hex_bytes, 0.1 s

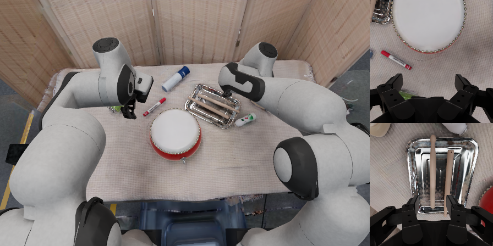R 186 902 575, -24 96 14, -49 0 -87, 44. L -187 788 428, 7 100 -2, -26 -1 -96, 85. Camera 1059, -1 91 42, 100 1 0

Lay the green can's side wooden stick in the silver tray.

8068008148008008007BD800800800800800800000
